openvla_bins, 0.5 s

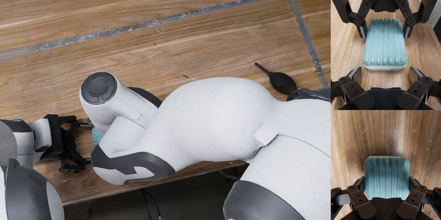R -119 66 1015, 1 33 95, 23 92 -32, 73. L -196 89 1022, 72 5 69, 24 92 -32, 85. Camera 1020, 0 -32 -95

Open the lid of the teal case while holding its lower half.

128 129 128 128 128 128 100 131 128 129 129 128 128 99
